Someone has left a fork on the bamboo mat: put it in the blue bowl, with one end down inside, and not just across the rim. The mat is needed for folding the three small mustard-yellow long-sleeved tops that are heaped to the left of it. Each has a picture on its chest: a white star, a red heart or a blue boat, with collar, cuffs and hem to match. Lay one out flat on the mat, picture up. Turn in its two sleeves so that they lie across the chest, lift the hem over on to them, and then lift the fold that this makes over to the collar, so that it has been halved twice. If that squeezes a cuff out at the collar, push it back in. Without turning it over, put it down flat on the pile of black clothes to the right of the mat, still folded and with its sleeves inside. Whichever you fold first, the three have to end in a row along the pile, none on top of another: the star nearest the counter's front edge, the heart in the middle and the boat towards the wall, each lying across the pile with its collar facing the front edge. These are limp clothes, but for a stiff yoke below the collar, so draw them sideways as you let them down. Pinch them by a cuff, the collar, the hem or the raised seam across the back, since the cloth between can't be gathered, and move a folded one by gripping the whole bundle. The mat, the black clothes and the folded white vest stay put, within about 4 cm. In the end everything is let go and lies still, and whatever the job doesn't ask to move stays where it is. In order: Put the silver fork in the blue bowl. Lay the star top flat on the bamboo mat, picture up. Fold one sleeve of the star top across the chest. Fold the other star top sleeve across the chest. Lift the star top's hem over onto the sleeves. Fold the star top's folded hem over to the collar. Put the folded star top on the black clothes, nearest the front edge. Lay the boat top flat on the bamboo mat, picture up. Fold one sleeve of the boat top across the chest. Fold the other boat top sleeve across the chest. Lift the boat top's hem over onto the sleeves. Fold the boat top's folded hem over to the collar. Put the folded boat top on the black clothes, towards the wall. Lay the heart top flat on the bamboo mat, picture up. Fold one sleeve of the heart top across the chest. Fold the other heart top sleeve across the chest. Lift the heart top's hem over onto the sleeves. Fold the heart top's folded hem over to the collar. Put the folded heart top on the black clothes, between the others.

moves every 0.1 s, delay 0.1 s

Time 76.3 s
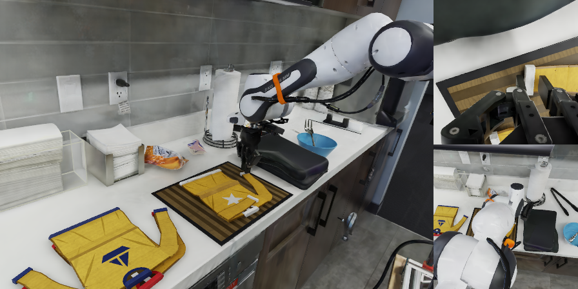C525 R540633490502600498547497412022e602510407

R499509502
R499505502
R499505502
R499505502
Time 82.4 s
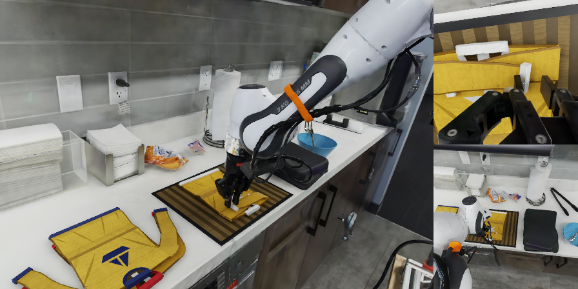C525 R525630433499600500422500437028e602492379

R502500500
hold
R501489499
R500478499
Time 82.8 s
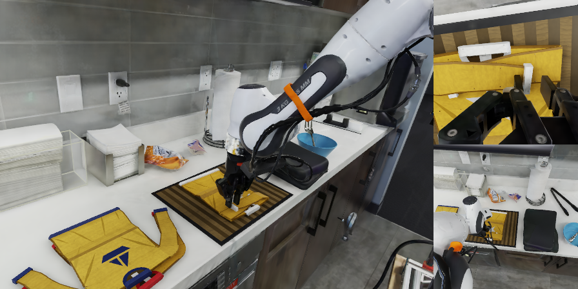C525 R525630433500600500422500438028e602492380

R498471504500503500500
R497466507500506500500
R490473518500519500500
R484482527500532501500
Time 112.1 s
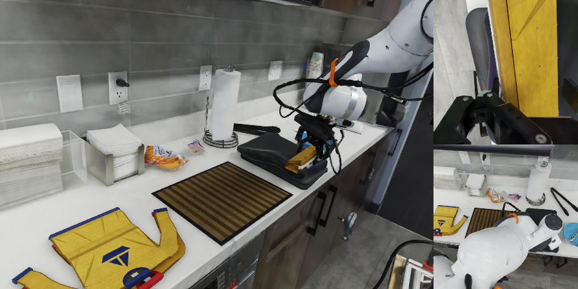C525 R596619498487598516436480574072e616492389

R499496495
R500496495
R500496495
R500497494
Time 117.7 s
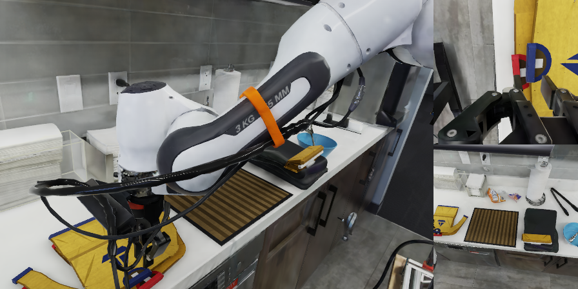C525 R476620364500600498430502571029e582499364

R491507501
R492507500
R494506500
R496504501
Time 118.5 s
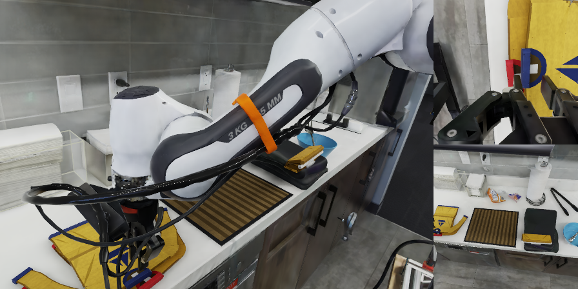C525 R474622364500600500430500571029e580501364

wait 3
R502499500
R502499500
R502499500
R502507499
R502515498500501500500
R502521498
R501526498
R500526498
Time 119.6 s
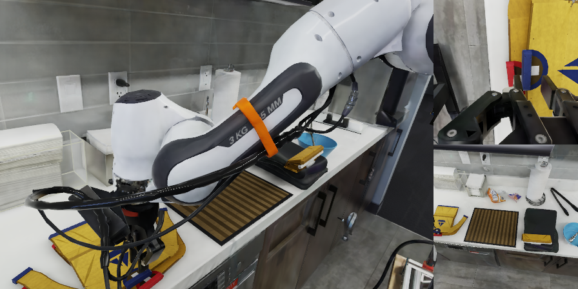C525 R474624364499600500430500572029e579502364

R499525499
R499523499
R498521500
R498515500
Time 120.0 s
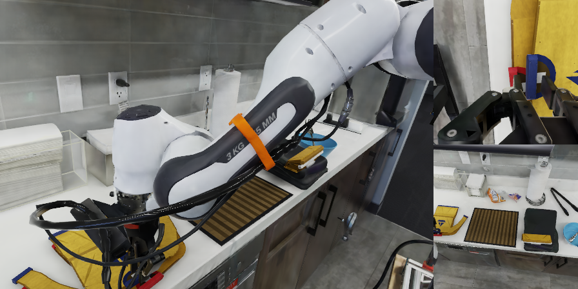C525 R474630364500600499430500572029e577504364

R498510500
R498506500500501500492
R498504500500501500492
R498504500500501500494
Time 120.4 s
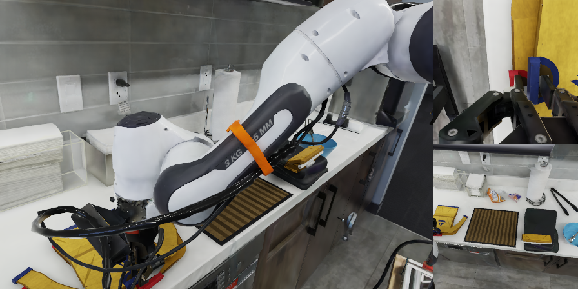C525 R474632364499600500430500572024e576505364

R500504499
R500504499
R500504499
R500504499
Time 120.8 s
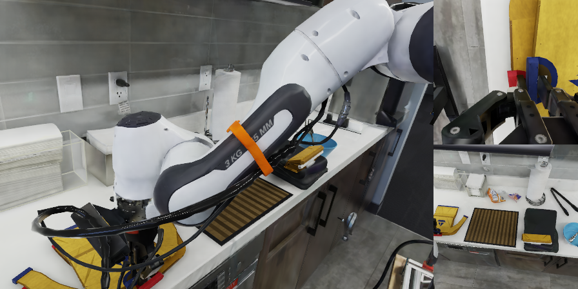C525 R474632364499600500431500572021e576505364

R500504499
R500504499
R500504499
R500504499500500499480
R500504499500500499480
R500504498500500499483
R502504498500500499489
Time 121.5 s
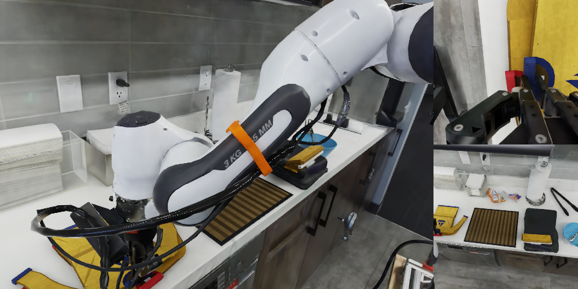C525 R474632364499600500431499572012e576505364

R502504498500500499490
R502504498499500499490
R502504498
R502504498
R502504498
R502504498
R502504498
R502504498
R502504498
R502504498
R502504498
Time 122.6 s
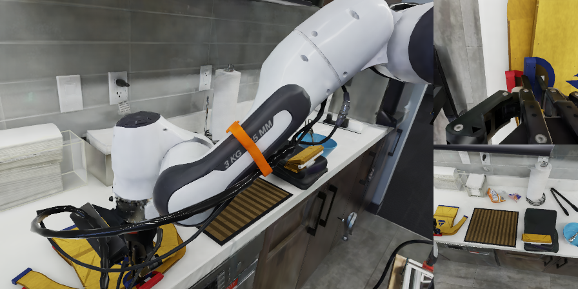C525 R474632364499600500431499572011e576505364

R502504498
R502504498
R502504498
R502504498
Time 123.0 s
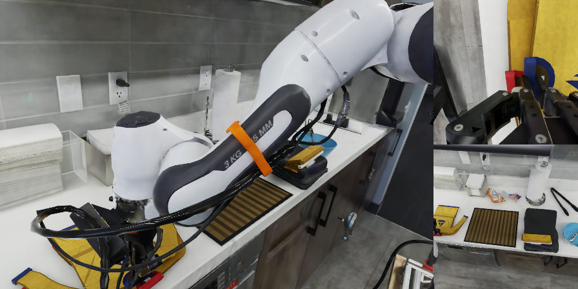C525 R474632364499600500431499572011e576505364

R502504498
R502504498
R502504498
R502504498
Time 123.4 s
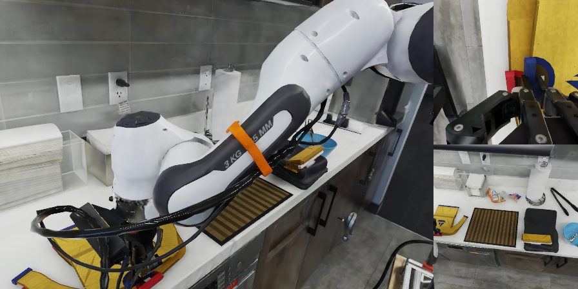C525 R474632364499600500431499572011e576505364

R497496502501500501490
R493487506502500502490
R484471514505500505490
R475454522508500508490
R469439529510500511490
R469429532511500512490
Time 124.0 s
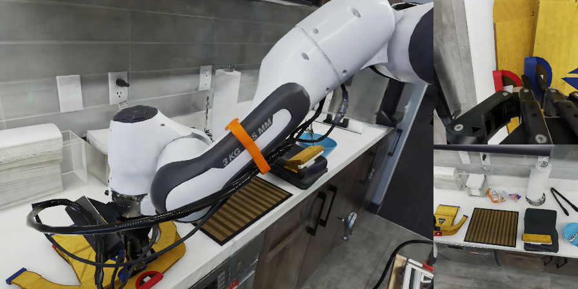C525 R469628367495600505431493572011e576505363

R471425534512500514490
R473424535513500515490
R474426536514500516490
R475428536515500516490
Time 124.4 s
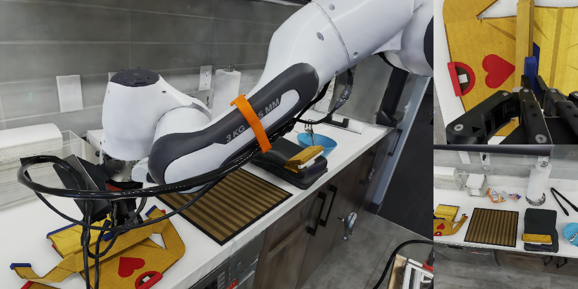C525 R458611377482597517433475570011e579501362

R477429538515500517490
R479430539515500517490
R484430542515500516490
R489430545514500515490
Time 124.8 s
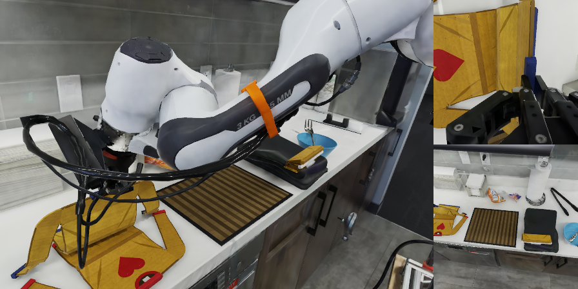C525 R449594388466589531438454564011e583498361

R498433549513500514490
R505435553513500514490
R520447560510500511490
R533458564506499507490
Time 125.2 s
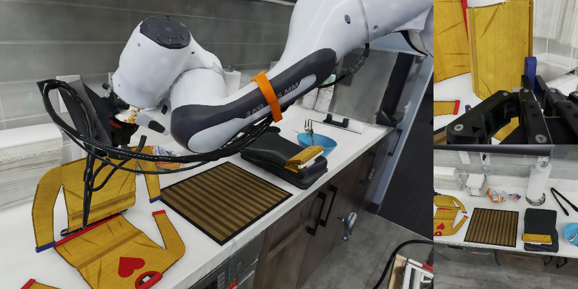C525 R445578403454578543445437555011e586496361

R547472566503499504490
R555479569503498502490e538479508
R560483568503497501490e538480508
R562486566502496500490
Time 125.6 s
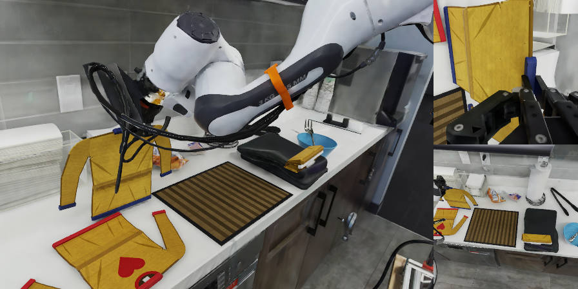C525 R454573425451573547449432553011e592493365

R562487562501496500490
R562487562500497500490
R560488558
R558488555500497501490
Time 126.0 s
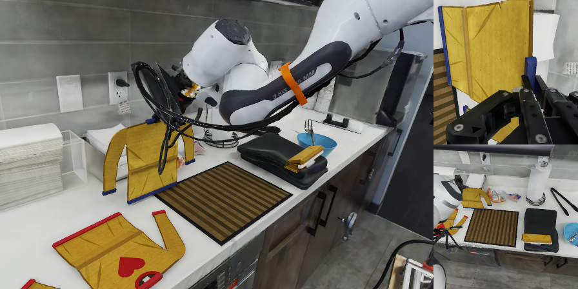C525 R469573446451573548448431550011e597491369

R556489550500497501490
R555490548500497501490
R553490545
R552490543
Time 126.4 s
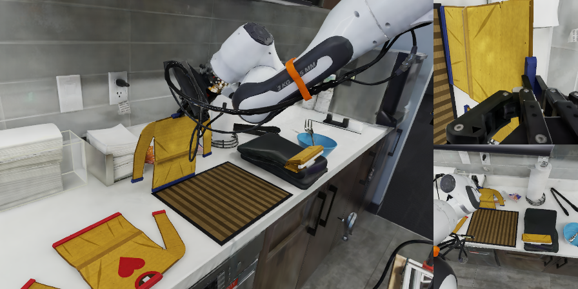C525 R483574465450573547448431550011e601490374

R544489534
R537488525
R524487511502498500490
R515486501502498501490
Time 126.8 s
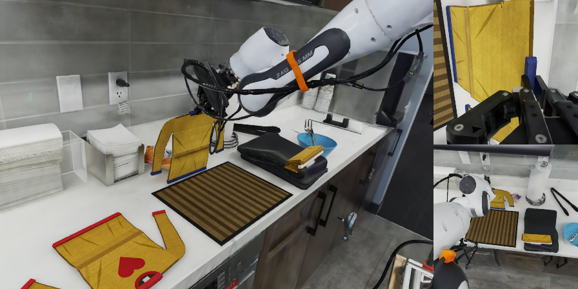C525 R494575477450573547447432551011e604490377

R510486495
R509486494
R510486495
R511485496
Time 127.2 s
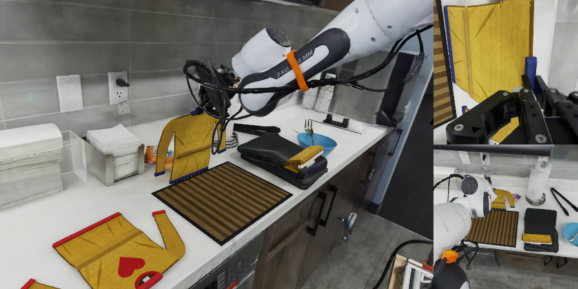C525 R494575478450573547447431550011e605490378

R511487497
R508490497
R505495497
R501500498
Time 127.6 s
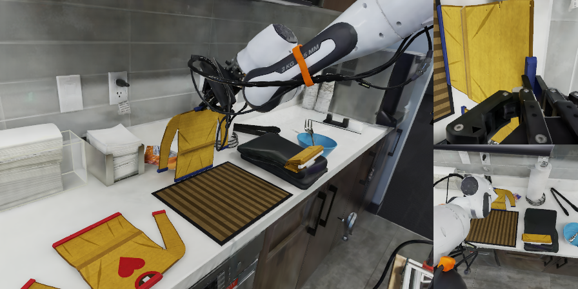C525 R497572477449572547448430549011e608488376

R499503499
R498503501
R498502502
R497501503
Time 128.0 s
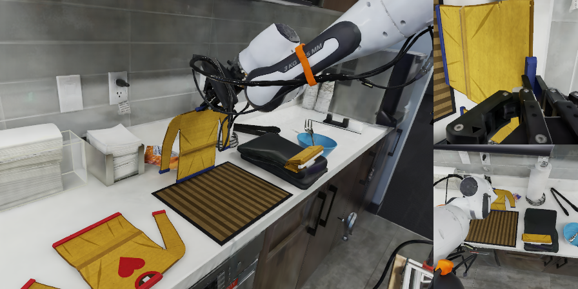C525 R497572476449572547447430549011e608488375

R497501503
R497501503
R497501503
R497501503
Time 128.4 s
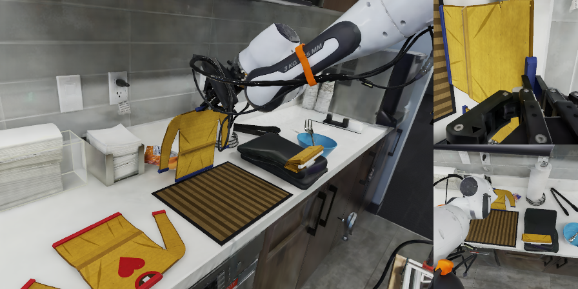C525 R497572476449572547447430549011e608488375

R497501503
R498500503
R498499502
R499499502
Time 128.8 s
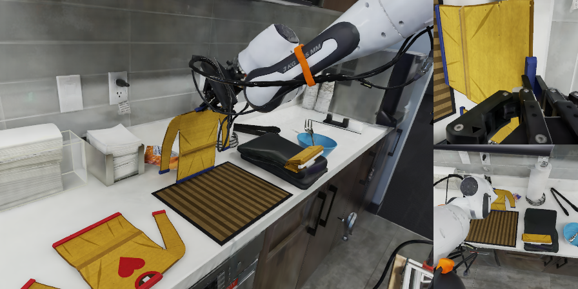C525 R497572476449572547447430549011e608488376

hold
hold
hold
hold
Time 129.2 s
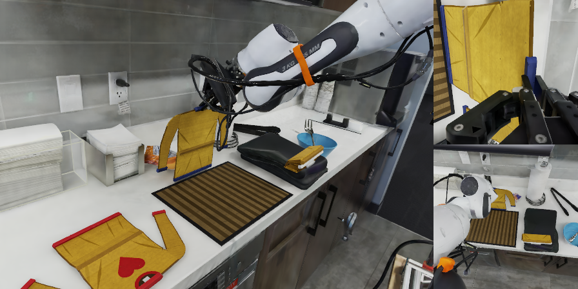C525 R497572477448572547447430549011e608488376

hold
hold
hold
hold
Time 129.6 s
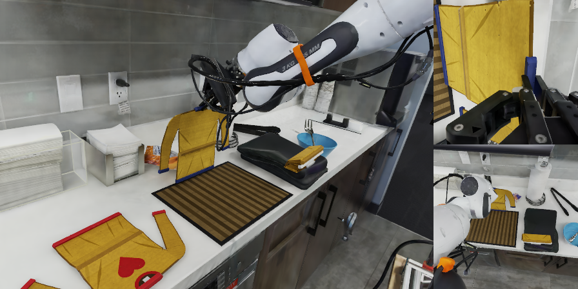C525 R497572477448572547447430549011e608488376

hold
hold
hold
hold
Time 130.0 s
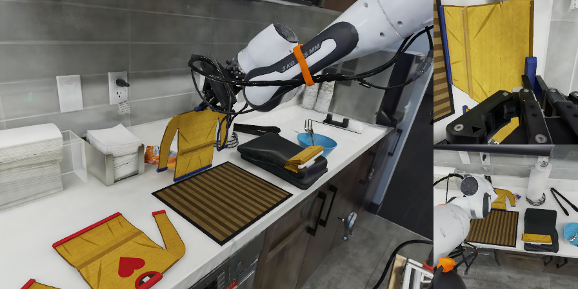C525 R497572477448572547447430549011e608488376

hold
hold
hold
hold
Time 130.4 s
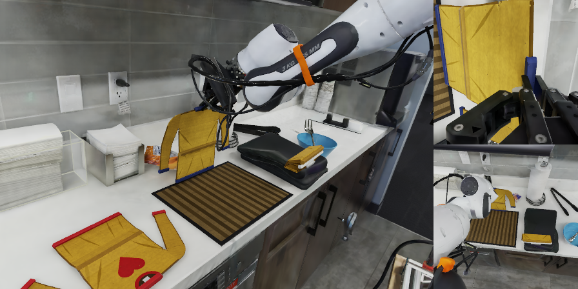C525 R497572477448572547447430549011e608488376

hold
hold
hold
hold
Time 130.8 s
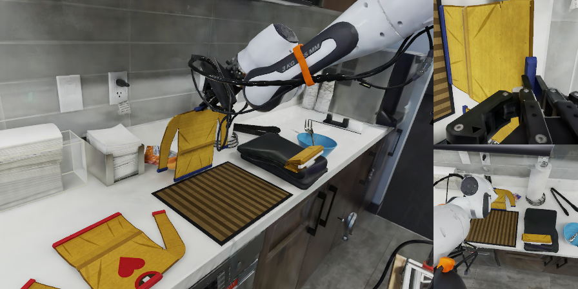C525 R497572477449572547447430549011e608488376

hold
hold
hold
hold
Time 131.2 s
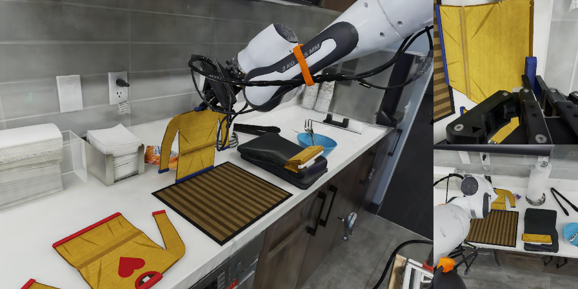C525 R497572477449572547447430549011e608488376

hold
hold
hold
hold
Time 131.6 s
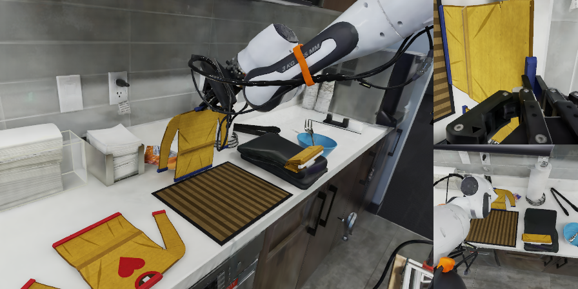C525 R497572477449572547447430549011e608488376

hold
hold
hold
hold
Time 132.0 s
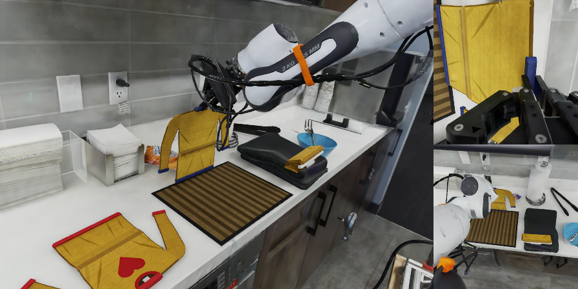C525 R497572477449572547447430549011e608488376

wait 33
R503507496499500498490
R506515493497500497490
R515521485495500494490
R523524478493499492490
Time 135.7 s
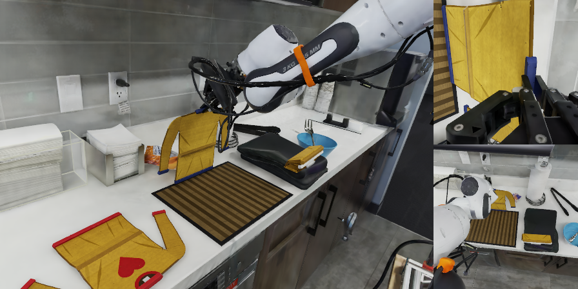C525 R498574476450573546446432550011e608488375

R530529471490499489490
R534533467488500488490
R536536465488500487490
R536539465487500487490
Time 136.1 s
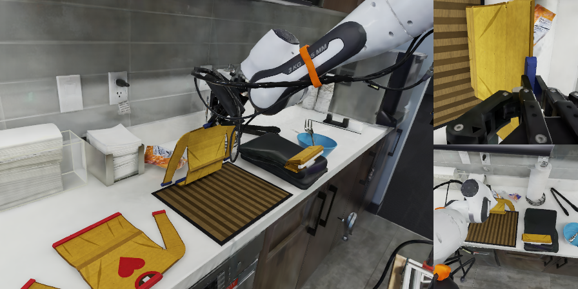C525 R506584469459583538439444556011e610487373

R536541465487500487490
R535542466487500487490
R534543468488500488490
R533543469489500489490
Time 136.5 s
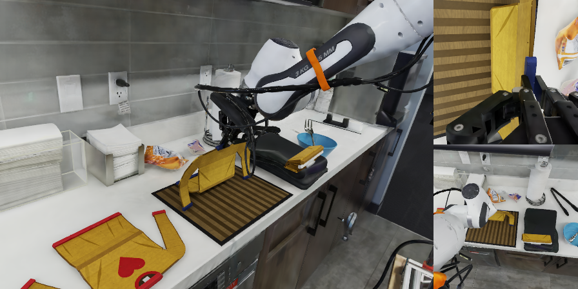C525 R517597458472592526432461562011e612485371

R532544469489500489490
R532545469489500489490
R531544471490500490490
R529543472490500490490
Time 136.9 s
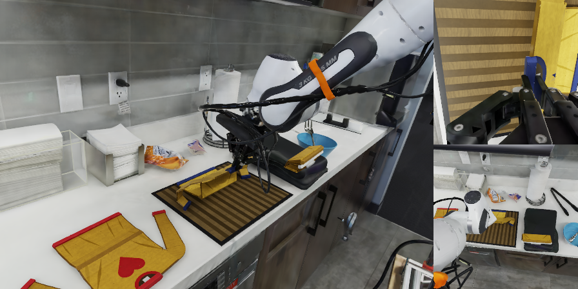C525 R528610448483597516428477565011e612485371

R527541474490501491490
R525539475490501491490
R522538478492500492490
R519538481493500493490
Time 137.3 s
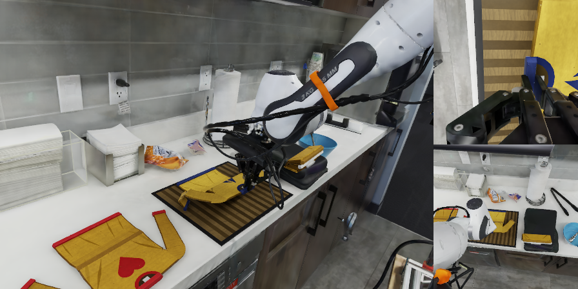C525 R537621440493600506426491567011e611486372

R515536485495500495490
R512534487496500496490
R506524493497500498490
R500515499
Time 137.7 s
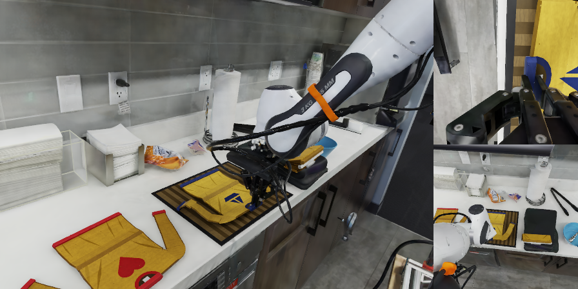C525 R544630434500600500426500567011e609487374

R496508503500500501517
R494505504501500501517
R494505504501500501516
R494505504501501501508
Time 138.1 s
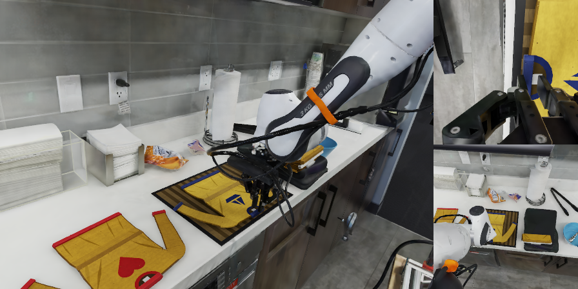C525 R545632433501600499426501567024e609488375

R495505504
R496505504
R496503503
R497501503
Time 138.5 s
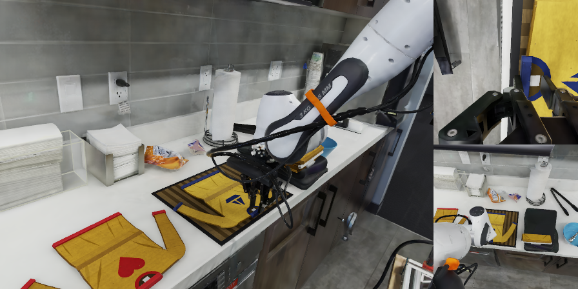C525 R544633433500600500426500567028e608488375

R498500502
R499499501
hold
R499489500
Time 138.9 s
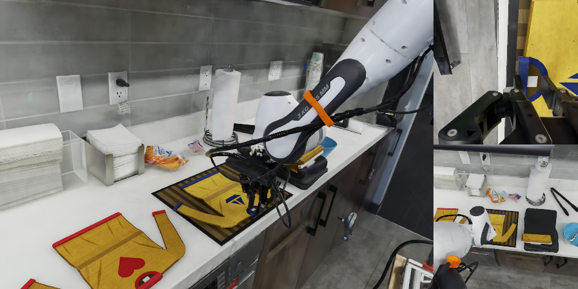C525 R543633434500600500426500567028e607488376

R498479500
R490475499500498500500
R483472496499496499500
R464477493499491499500
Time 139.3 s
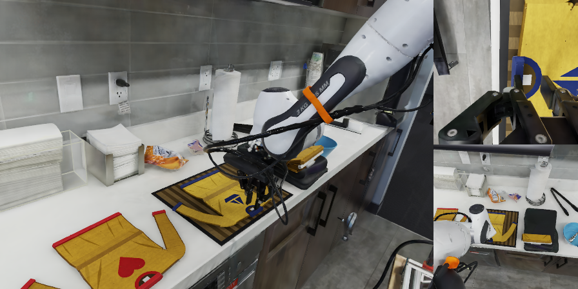C525 R541630435499600501426499567028e607488375

R448484492499488499500
R429490491499483498500
R416497493499480498500
R408502496499478497500
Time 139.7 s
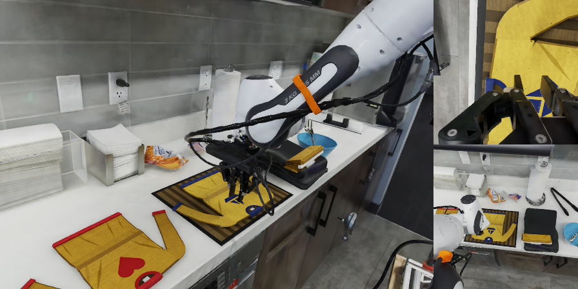C525 R524623432497600500420498559028e604490375

R405505500499477497500
R414507503500479496495
R422506505500481497495
R442506506500485497495
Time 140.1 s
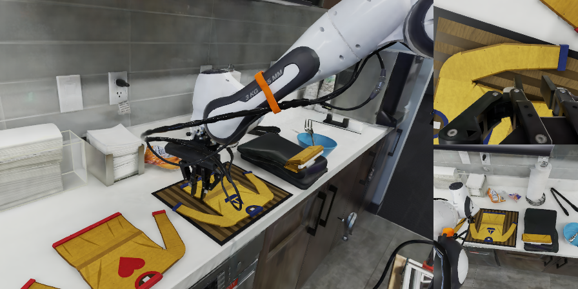C525 R497623429497600499410498543025e591498381

R458504507500488497500
R477502507501492497500
R490500506501494497500
R498498505501495497500
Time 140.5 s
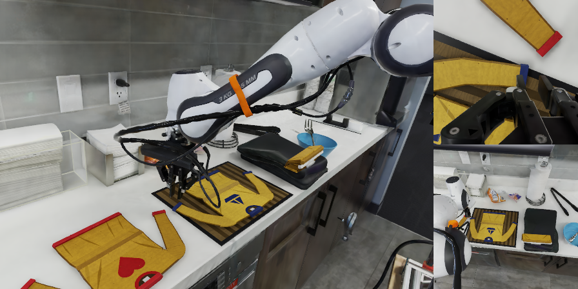C525 R484625430497600498407498536022e583506384

R502497503501495497500
R503496502501496497500
R503497502501496497500
R503498501501497497500
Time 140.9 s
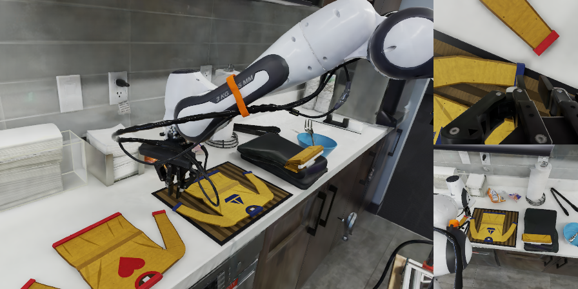C525 R483625430498600498406499534022e582507385

R501499501501498498500
hold
hold
hold
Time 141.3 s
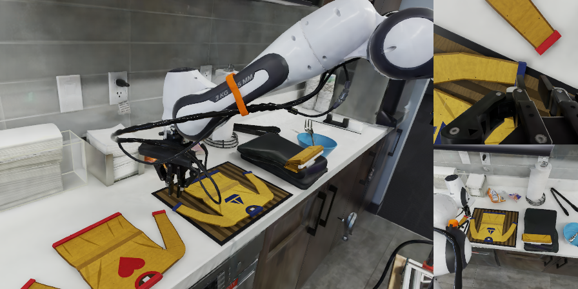C525 R484624430500600499405500532022e582507384

hold
hold
hold
hold
